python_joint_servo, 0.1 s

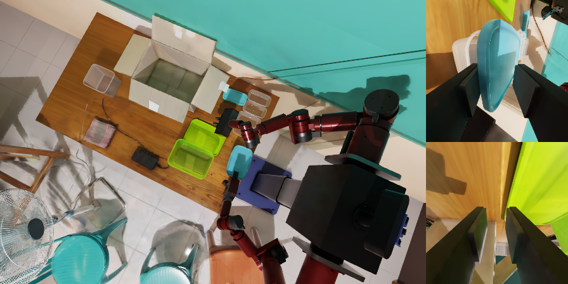R joints 144 -109 39 39 5 -69 49, 576 -194 82, 53 -4 -85, -1 100 -5, 21. L joints -89 -106 121 -100 -32 74 -33, 360 47 94, 8 -83 -55, 4 -55 84, 35. Camera 484 56 1305, 5 -11 -99, -91 -42 0
right.servo_j([2.505, -1.894, 0.685, 0.686, 0.083, -1.200, 0.857])
right.gripper.move(0.021)
left.servo_j([-1.546, -1.845, 2.116, -1.753, -0.558, 1.287, -0.576])
left.gripper.move(0.035)

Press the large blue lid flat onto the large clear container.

right.servo_j([2.504, -1.894, 0.685, 0.688, 0.083, -1.200, 0.856])
right.gripper.move(0.020)
left.servo_j([-1.551, -1.843, 2.122, -1.754, -0.548, 1.301, -0.585])
